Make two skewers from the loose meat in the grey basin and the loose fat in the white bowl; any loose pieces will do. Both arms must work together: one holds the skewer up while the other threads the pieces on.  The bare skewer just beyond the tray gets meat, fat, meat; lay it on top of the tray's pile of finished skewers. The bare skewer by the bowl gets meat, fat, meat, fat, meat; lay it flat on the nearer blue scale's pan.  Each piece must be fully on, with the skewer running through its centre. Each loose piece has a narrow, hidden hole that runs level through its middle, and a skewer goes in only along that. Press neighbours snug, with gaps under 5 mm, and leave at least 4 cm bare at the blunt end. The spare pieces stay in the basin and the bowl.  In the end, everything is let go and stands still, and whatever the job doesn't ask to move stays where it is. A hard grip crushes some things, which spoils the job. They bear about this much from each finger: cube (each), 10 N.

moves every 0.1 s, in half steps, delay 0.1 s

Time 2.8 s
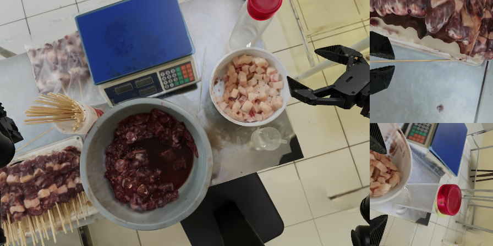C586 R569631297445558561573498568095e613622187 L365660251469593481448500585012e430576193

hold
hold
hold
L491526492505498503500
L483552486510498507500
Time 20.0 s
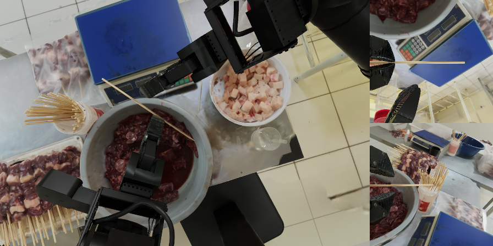C586 R478605272423559476538573557027e597587266 L484610259507566575540429558003e421590154

R463534487492500504500
R467526488
R472522488
R478514493
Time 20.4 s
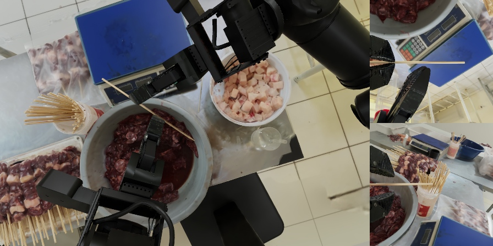C586 R471612270422556474537576554027e592591264 L484610259507566575540429558003e421590154

R486510493
R492506497
R497504498
R500502500498500499473
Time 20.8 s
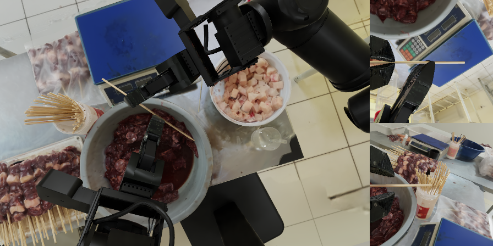C586 R469613269421556474536576554027e590592263 L484610259507566575540429558003e421590154

R500502500498500499473
R500500500500500500483
R500500500
hold
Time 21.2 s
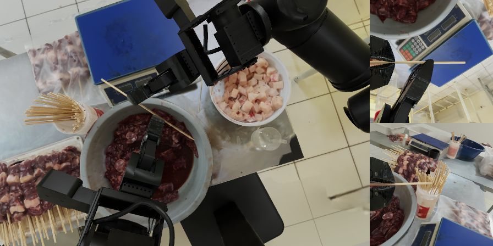C586 R469613269422556474537576554002e590592263 L484611259507566575540429558003e421590154

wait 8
L500500500500500500527
L500500500500500500527
L500500500500500500520
L500500500500500500508
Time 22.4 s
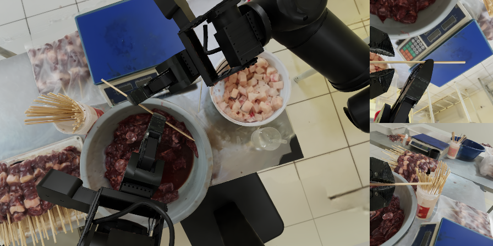C586 R469613269422556473536576554002e590592263 L484611259507566575540429558025e421590154

hold
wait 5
L499498497
L501496496
L499484483
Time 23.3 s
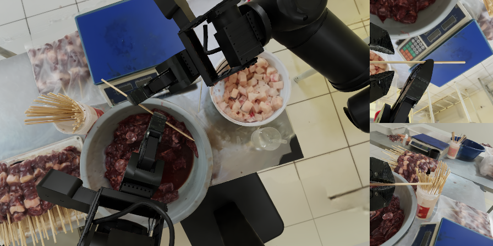C586 R469613269422556473536576554002e590592263 L484610259507566575540429558029e421589153

L496474473
L490468467502506504500
L487466462502512508500
R502500504504498501499 L474470471504522519500
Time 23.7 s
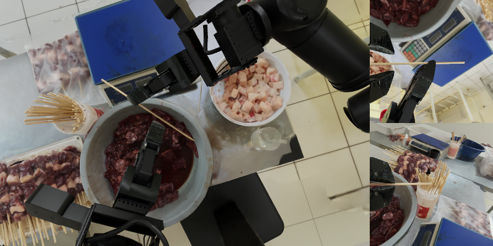C586 R469613269422556473536576554002e590592263 L483607253508566574543430558029e418584148

R506500506510494499499 L469476482505532525500
R510500514523484498499 L457486488505534529500
R514500519533478498499 L448488495507536533500
R514494522540476498499 L448492495507538533500
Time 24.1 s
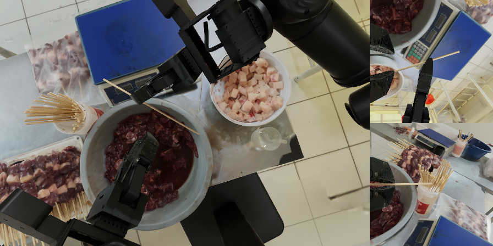C586 R471615271424560474532569565002e589589265 L479604248516567573567439541029e414567135

R516494523543472497499 L450492496505536532500
R515490524544470498499 L453492495505536532500
R515488524544472498499e511446524 L455490496505538532500
R516490520544472498499e525440524 L455492499508538532500
